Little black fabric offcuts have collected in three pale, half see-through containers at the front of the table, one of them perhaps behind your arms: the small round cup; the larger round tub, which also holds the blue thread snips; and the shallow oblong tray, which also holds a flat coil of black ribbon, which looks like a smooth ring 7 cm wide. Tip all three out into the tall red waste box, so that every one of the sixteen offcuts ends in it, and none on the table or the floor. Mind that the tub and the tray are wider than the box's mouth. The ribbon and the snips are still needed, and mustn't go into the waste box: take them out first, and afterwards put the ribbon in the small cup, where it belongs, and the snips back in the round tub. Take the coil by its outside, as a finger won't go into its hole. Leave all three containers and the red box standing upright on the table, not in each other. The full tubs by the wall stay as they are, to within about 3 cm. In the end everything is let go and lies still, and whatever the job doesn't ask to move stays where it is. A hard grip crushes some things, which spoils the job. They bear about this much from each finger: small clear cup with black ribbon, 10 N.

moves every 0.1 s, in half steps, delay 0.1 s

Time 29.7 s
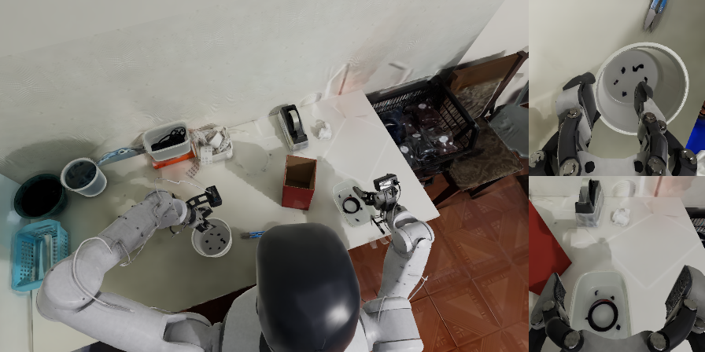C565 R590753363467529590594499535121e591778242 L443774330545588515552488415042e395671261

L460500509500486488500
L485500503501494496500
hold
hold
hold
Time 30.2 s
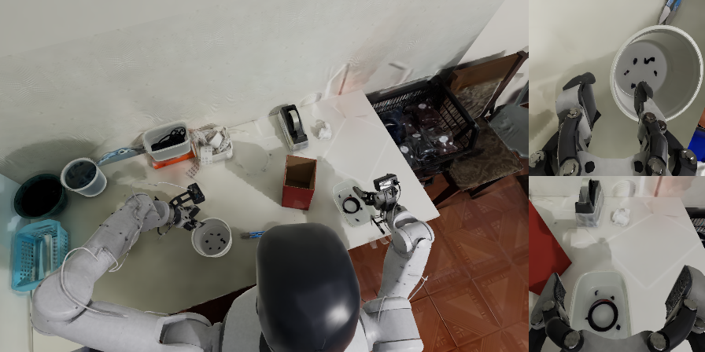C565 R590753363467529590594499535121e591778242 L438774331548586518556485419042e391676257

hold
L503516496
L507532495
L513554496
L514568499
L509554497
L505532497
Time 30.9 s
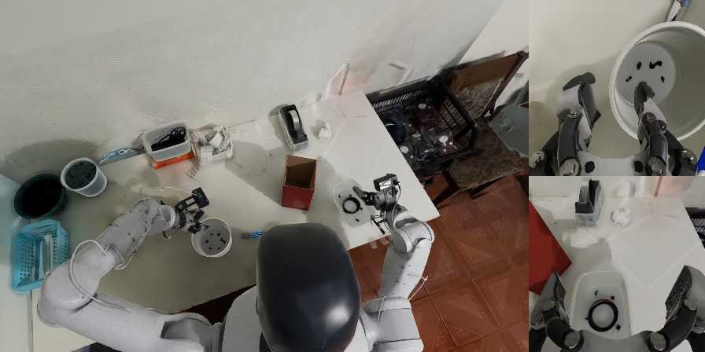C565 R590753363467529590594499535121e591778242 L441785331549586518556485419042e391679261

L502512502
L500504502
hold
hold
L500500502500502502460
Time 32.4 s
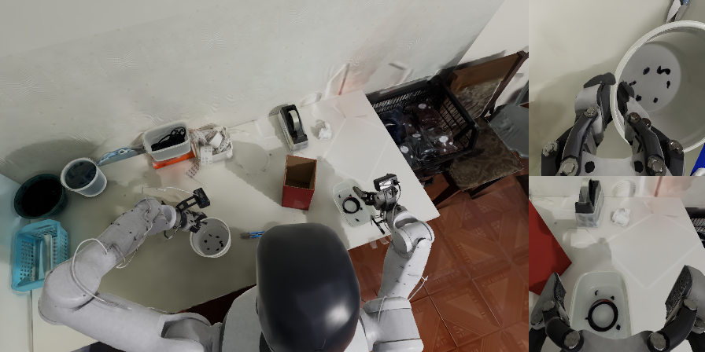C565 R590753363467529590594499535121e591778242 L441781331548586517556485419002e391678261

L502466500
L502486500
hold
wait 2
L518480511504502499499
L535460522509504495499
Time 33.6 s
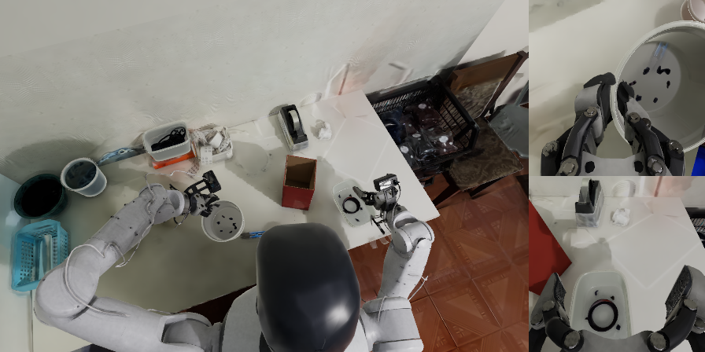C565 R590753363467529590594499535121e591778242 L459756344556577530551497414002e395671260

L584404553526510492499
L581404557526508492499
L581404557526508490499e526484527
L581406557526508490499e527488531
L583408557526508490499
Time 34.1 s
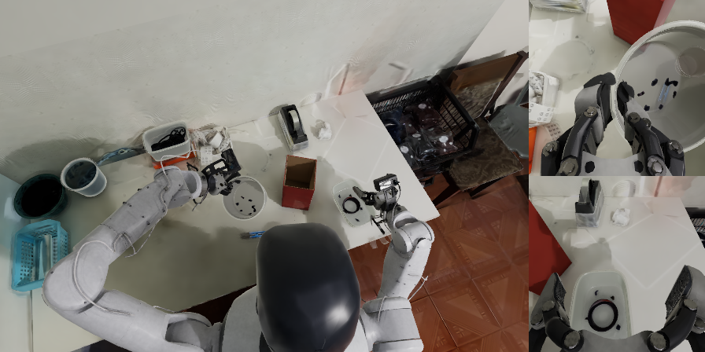C565 R590753363467529590594499535121e591778242 L480733358564564542545513411002e402665266

L587412558526508490499
L589416558526510490499
L595430561528510491499
L598440566530510489499
L606462568531510487499
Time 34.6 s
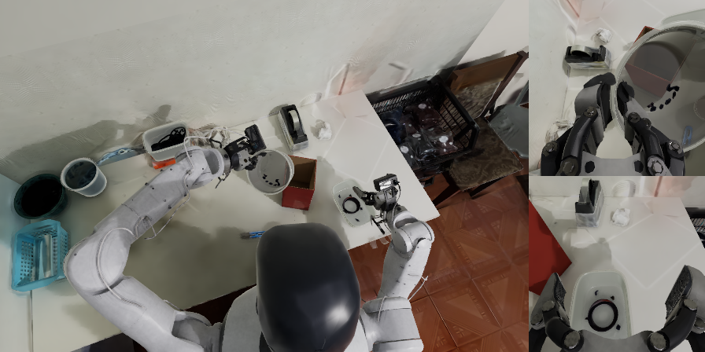C565 R590753363467529590594499535121e591778242 L503713373573547550539531413002e414664278

L609476572531510487499
L611494571531512487499
L611500573533510488499
L591508559524508490499
L572506543518506493499e557550545
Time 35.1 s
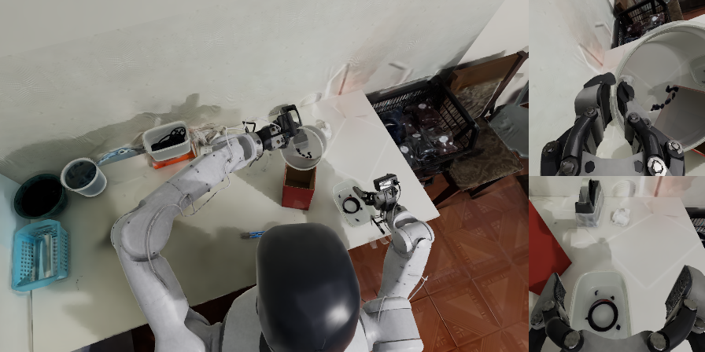C565 R590753363467529590594499535121e591778242 L530709390582525552536550421002e430670293

L534500526511502496499e526532523
L513498508
L502496502
L502496500
L502496500
hold
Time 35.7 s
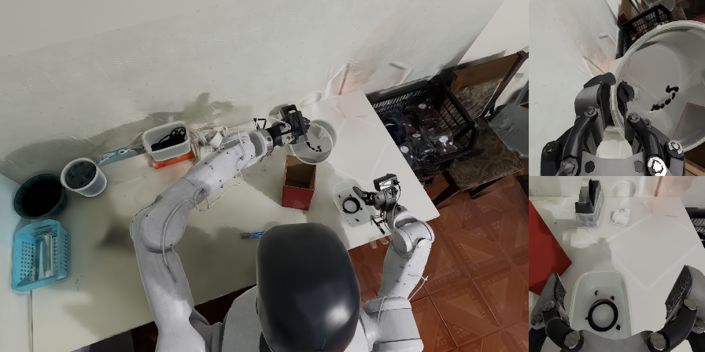C565 R590753363467529590594499535121e591778242 L534709393582521553536553423002e435676297

hold
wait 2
L495502491509500494499
L489502482521500485499
L480514466532502479499
L473520457539500476499
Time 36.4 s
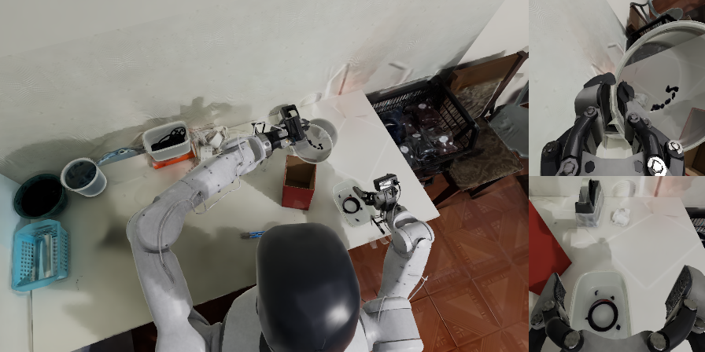C565 R590753363467529590594499535121e591778242 L532707391584503554541561433002e431679297

L470526450539500474499
L471522448539502474499
L469518448539502472499
L466514449541500473499
L468516452541500473499
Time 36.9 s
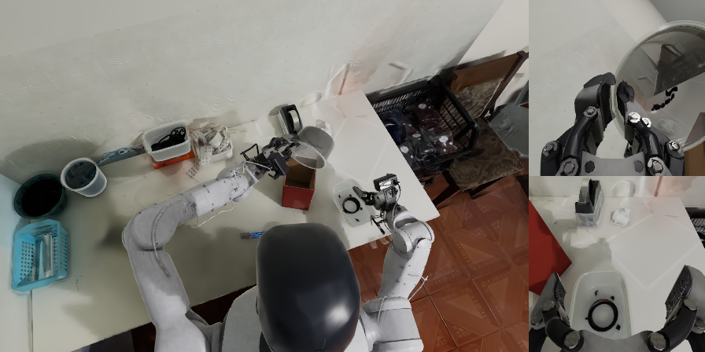C565 R590753363467529590594499535121e591778242 L525708377580462546557571460002e425692298

L468514454541500473499
L474516465532498477499e513556508
L480516474523498484499e519540507
L492512486513500494499
L496508499
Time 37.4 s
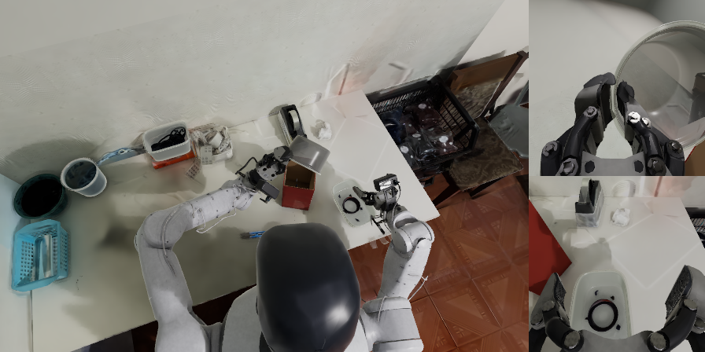C565 R590753363467529590594499535121e591778242 L519710369571438533569569479002e426705300

hold
hold
hold
hold
hold
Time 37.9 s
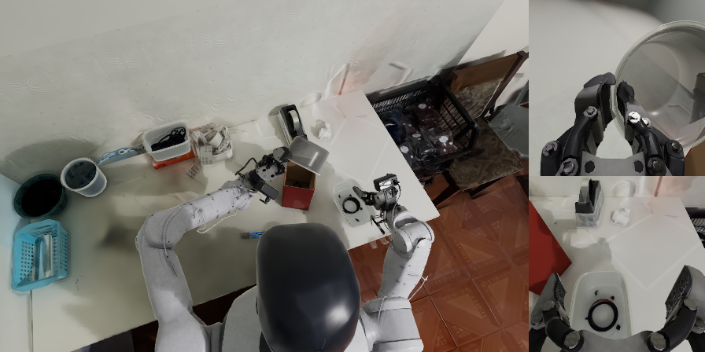C565 R590753363467529590594499535121e591778242 L519710369571438533569569479002e425705300

hold
hold
L483496493487498504499
L466492484474496510499
L438488473459496515499
L425488464448496519499
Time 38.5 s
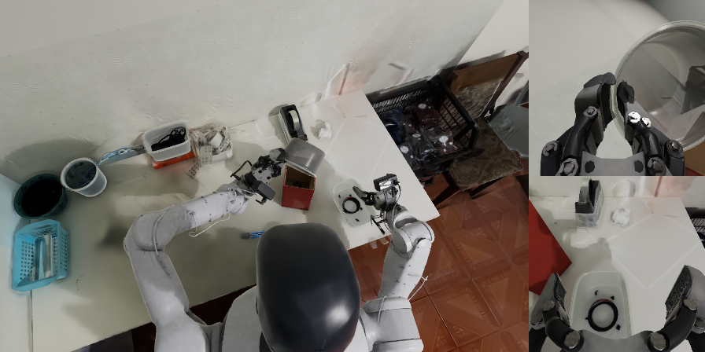C565 R590753363467529590594499535121e591778242 L513710366574450544566568468002e417696293

L418492461447494521499e410388401
L420496459447494521499
L418514459447492523499
L416526459447492521499
L416552461447492521499
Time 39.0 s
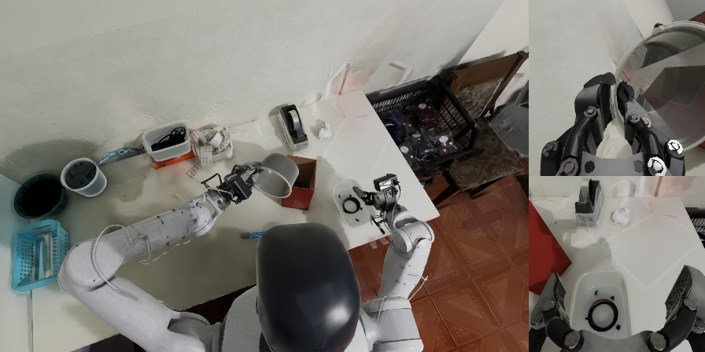C565 R590753363467529590594499535121e591778242 L493715357577494564555556438002e398676269

L415568463448492519499
L415586463446492519499
L415592465446492521499e471516434
L417596465447492521499e478514451
L415594467448492519499
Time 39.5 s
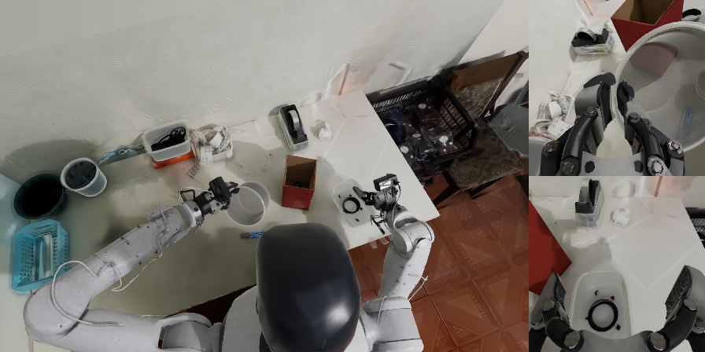C565 R590753363467529590594499535121e591778242 L472739346570540559551530419002e390673251

L413598466447492521499
L412598468447492523499
L415600467445492523499
L413604464445492523499e522486547
L417606465449494523499e520498556
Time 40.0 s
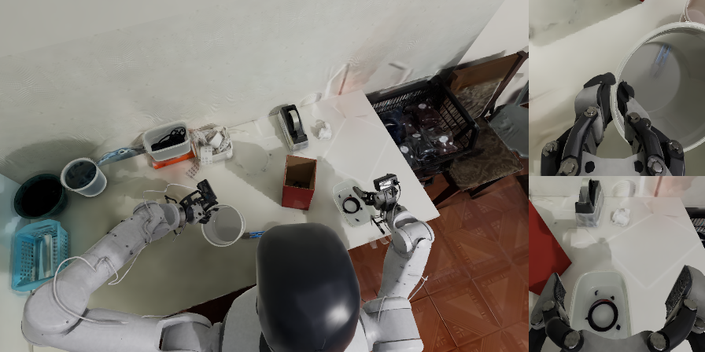C565 R590753363467529590594499535121e591778242 L451764336556576534553498415002e392670254

L426604469452494520499
L456592482472496511499
L479584492489498506499
L495556495
L496532497
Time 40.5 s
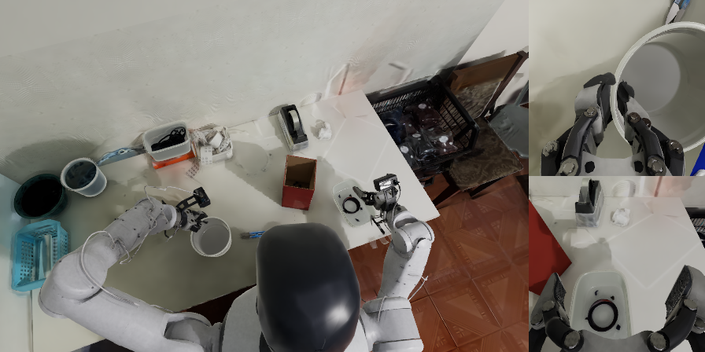C565 R590753363467529590594499535121e591778242 L441785331548586517556485419002e396673265

L498512502
L498506500
hold
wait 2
L500502500500500500537
L500500500500500500537
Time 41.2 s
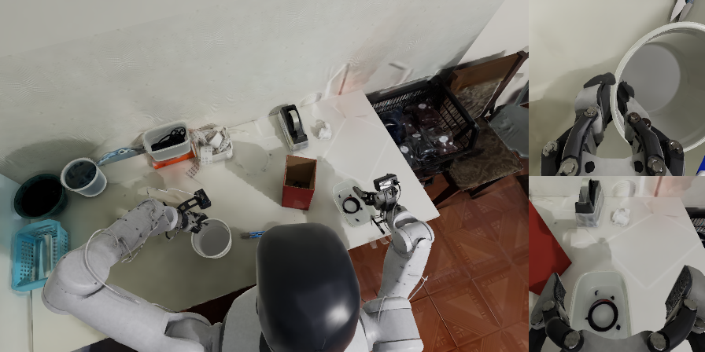C565 R590753363467529590594499535121e591778242 L441786331548586517556485419010e396673266

L494476499500500500528
L488452498500500500508
L509436494504506503500
L532432489505514505500
L584458484506526509500
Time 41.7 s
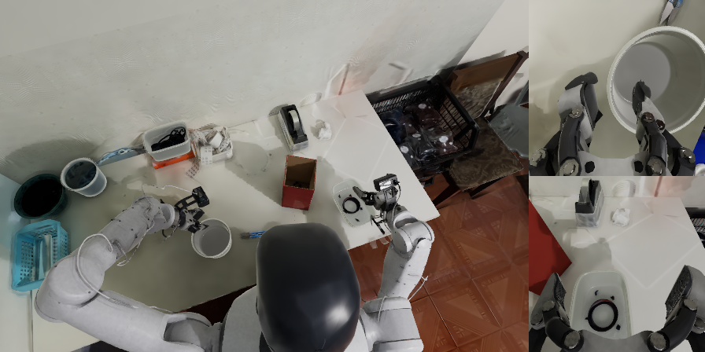C565 R590753363467529590594499535121e591778242 L443776330547587516553487416037e398669265

L621486483508534514500
L641506474505540515500e552484562
L637514473505540515500e561492570
L624546475504536513500
L610576477504532511500
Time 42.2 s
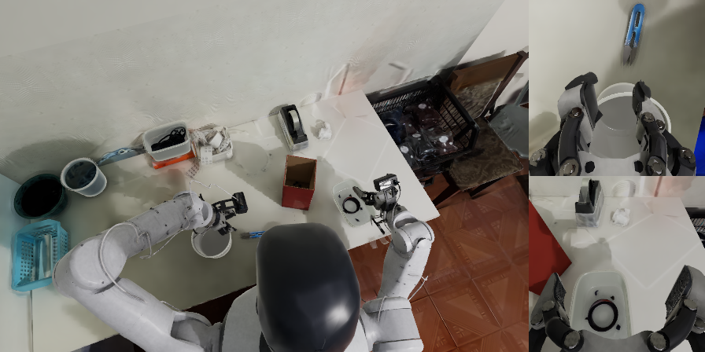C565 R590753363467529590594499535121e591778242 L474777327540591510526499404037e410665275

L581578480501524508500
L560566484499516506500
L529536495502508502500
L509512495
hold
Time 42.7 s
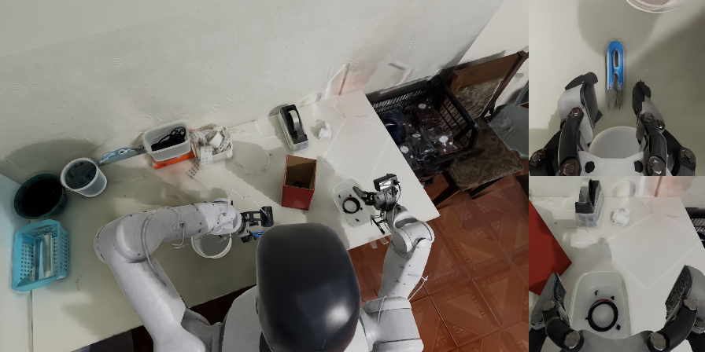C565 R590753363467529590594499535121e591778242 L486790324537593506514501401037e422670289

hold
hold
L500518500
L500536500
L498550498
L498552498
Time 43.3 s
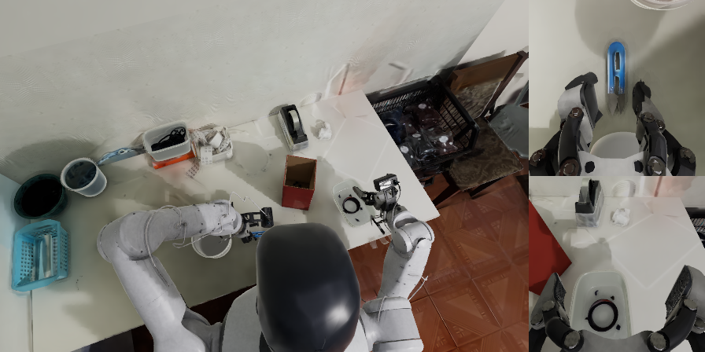C565 R590753363467529590594499535121e591778242 L486795324537593507514502401037e422673291

L498538498
L498522498
L498510500
L498506500
L498506498
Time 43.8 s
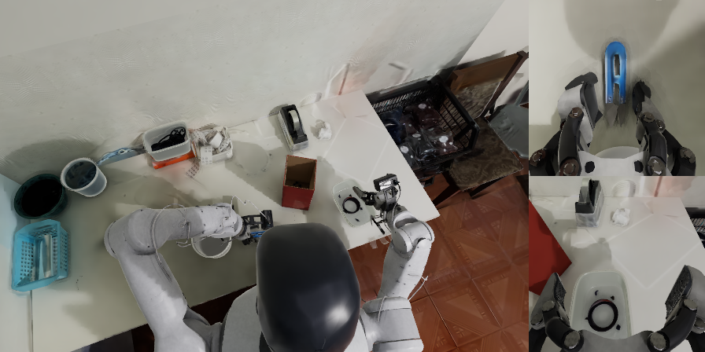C565 R590753363467529590594499535121e591778242 L486800324537593507514501401037e423677293

L496506497
L496506497
L496504497
L496504497
L496506497
L496506497
L496504497
L496504497
L496506497
L496506497
L496502497498500502475
L496500497498500502475
L499500496498502502483
L498500498500502502490
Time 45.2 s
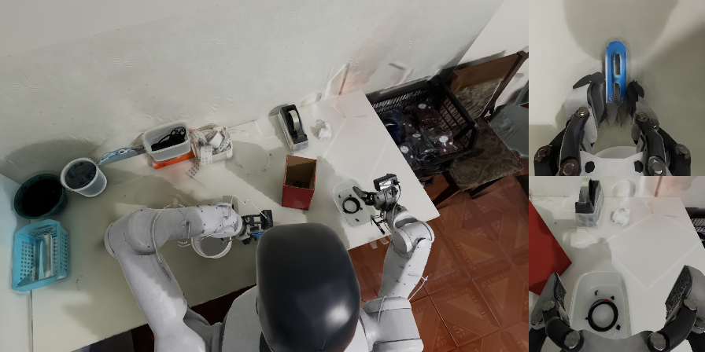C565 R590753363467529590594499535121e591778242 L486800324537593506514501401023e423676293

L498480500500500502490
L498460502500500502490
L500446502
L500446502
L502468502
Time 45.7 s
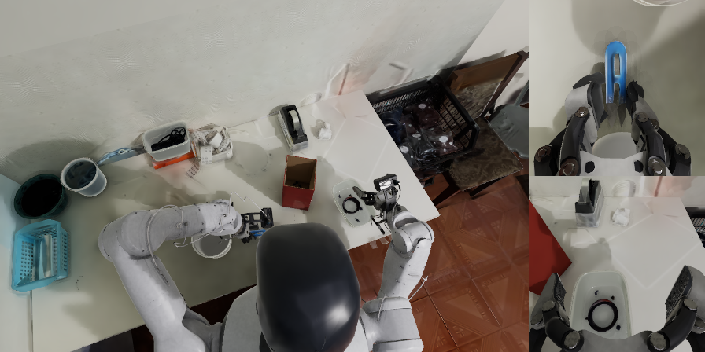C565 R590753363467529590594499535121e591778242 L486791324536593505513500401023e422671290

L502488502
hold
hold
L494474497
L489450496
L468424498502498502490
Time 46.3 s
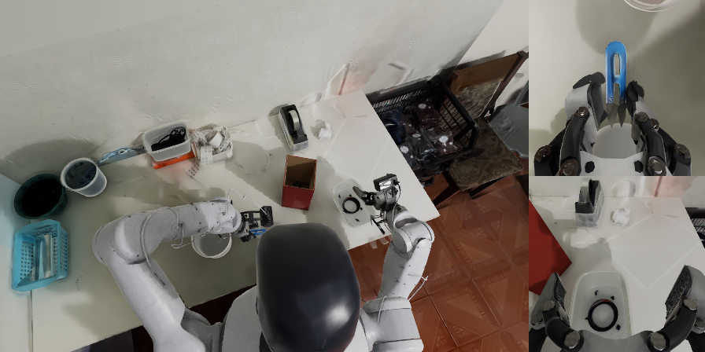C565 R590753363467529590594499535121e591778242 L485785323536593505513500401023e419667285

L448410493501498506490
L415438489501500508490
L391472487502500511490e435492430
L376492480500496514490e431508433
L380492477498498512490
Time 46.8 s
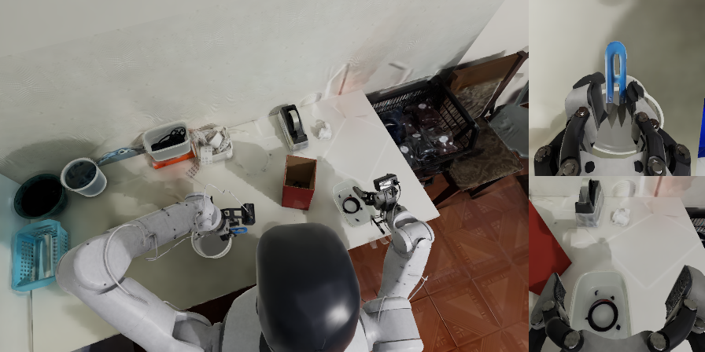C565 R590753363467529590594499535121e591778242 L462773320528596505513501401023e409661271

L409506484499498508490
L435520488499498506490
L469516492
L490504498
hold
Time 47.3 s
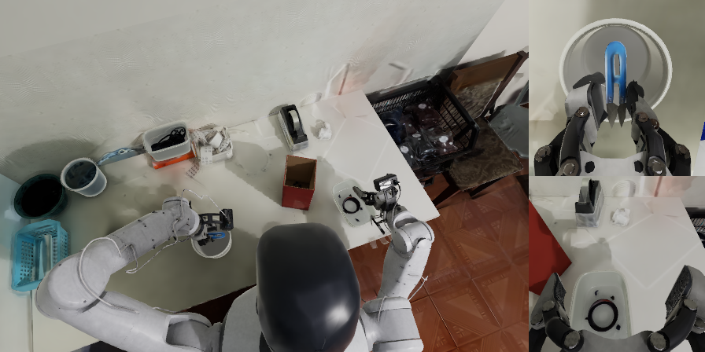C565 R590753363467529590594499535121e591778242 L448776317523597504513501401023e401664263

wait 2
L496518499
L494534499
L497566495
L498588498
L499584492
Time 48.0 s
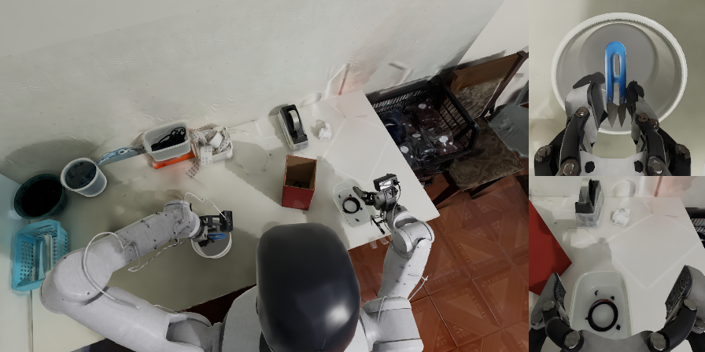C565 R590753363467529590594499535121e591778242 L447787317523597505514502401023e400668267

L501568494
L502542498
L500524498e496520509
L500508500e494512501
hold
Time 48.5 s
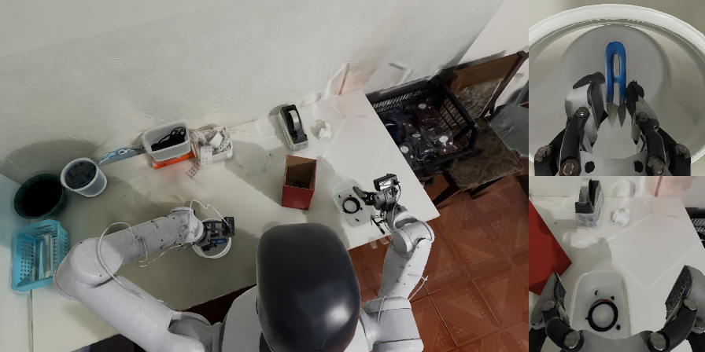C565 R590753363467529590594499535121e591778242 L448797316524597504514501401023e401674273

hold
hold
R499502496499488494460 L500500502500500500514
R498506489500476490460 L500500500500500500514
R503510484499466482472 L500486500500500500511
